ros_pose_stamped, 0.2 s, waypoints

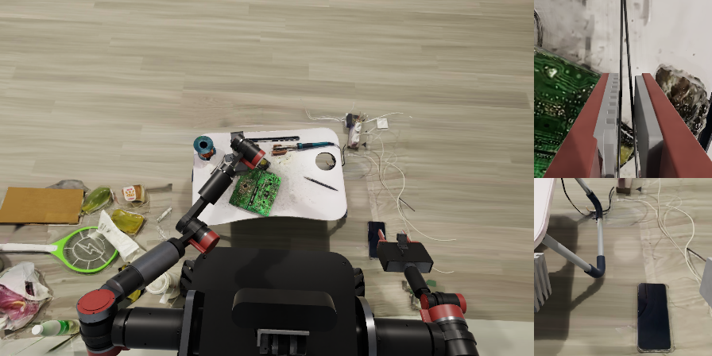R 307 -394 118, 77 2 -64, 1 -100 -2, 70. L 579 142 68, 24 4 -97, 96 17 24, 7. Camera 40 34 1248, 37 0 -93, 4 -100 1
right_pose: {position: {x: 0.3068, y: -0.3939, z: 0.1177}, orientation: {x: -0.905, y: -0.002, z: -0.424, w: 0.011}}
right_gripper: {position: 0.0700}
left_pose: {position: {x: 0.5789, y: 0.1425, z: 0.0683}, orientation: {x: 0.637, y: 0.762, z: 0.092, w: 0.079}}
left_gripper: {position: 0.0071}

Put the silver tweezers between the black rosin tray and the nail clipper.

right_pose: {position: {x: 0.3069, y: -0.3940, z: 0.1178}, orientation: {x: -0.905, y: -0.002, z: -0.425, w: 0.011}}
left_pose: {position: {x: 0.5840, y: 0.1602, z: 0.0691}, orientation: {x: 0.585, y: 0.801, z: 0.100, w: 0.076}}
left_gripper: {position: 0.0025}
